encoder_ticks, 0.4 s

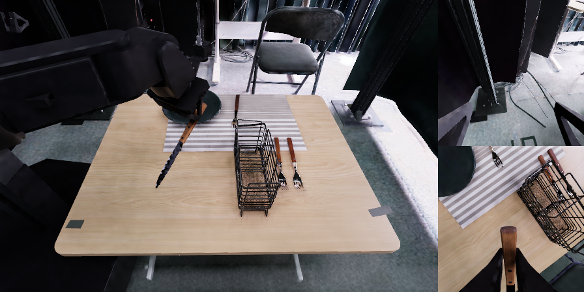R joints 71 21 -79 -106 -67 25 66, 56 -600 226, 32 -24 -92, -46 -88 7, 15. L joints -2 -4 2 113 6 0 -42, 554 223 186, 94 -1 -35, -1 -100 2, 99. Torso joints 120. Base. Camera -303 -690 534, 67 7 -74, 12 -99 2
2853,2282,1154,847,1281,2327,2794,15,2024,1999,2066,3336,2115,2052,1575,99,120,0,0,2048

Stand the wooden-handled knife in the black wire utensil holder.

2803,2310,1053,886,1248,2267,2768,0,2024,1999,2066,3336,2115,2052,1575,99,120,0,0,2048
